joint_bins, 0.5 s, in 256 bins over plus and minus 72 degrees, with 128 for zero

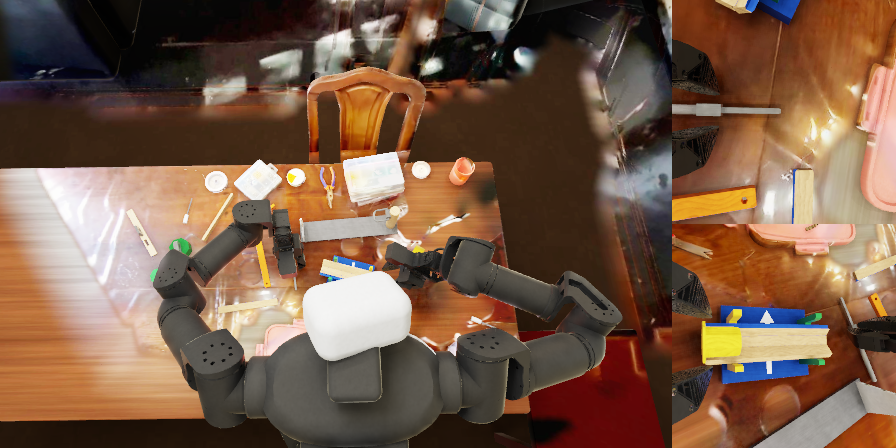R joints -38 -68 61 -137 -48 55 17, 282 -118 107, 8 50 -86, 96 -28 -7, 45. L joints -49 39 -71 -78 -27 -44 -82, 337 163 16, -28 -3 -96, -13 99 1, 29. Camera 28 25 1325, 33 0 -94, -2 -100 0

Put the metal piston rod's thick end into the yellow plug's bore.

128 128 128 128 128 128 128 127 128 128 128 128 128 128 128 0
